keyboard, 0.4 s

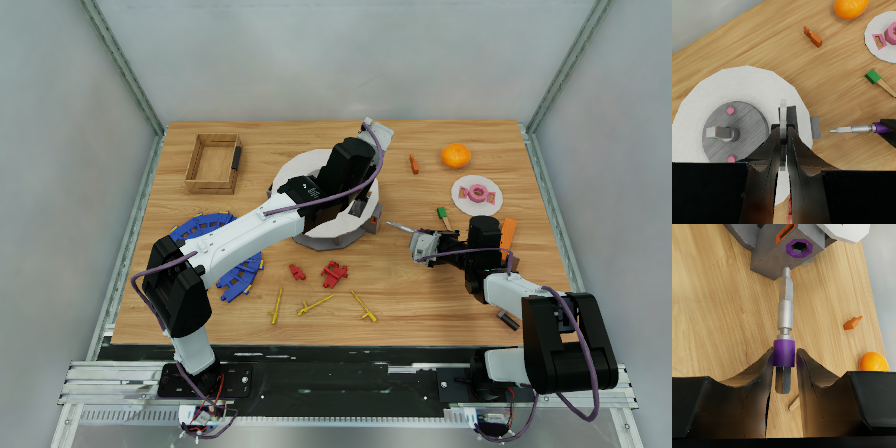R 197 868 469, -68 41 61, 24 -66 71, 20. L 46 700 532, 38 46 80, 86 14 -49, 6. Camera 941, -2 86 50, 100 2 0

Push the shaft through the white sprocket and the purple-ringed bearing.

R> a1 x20 L> a2 f19 w7 k3 q2 l3 x6
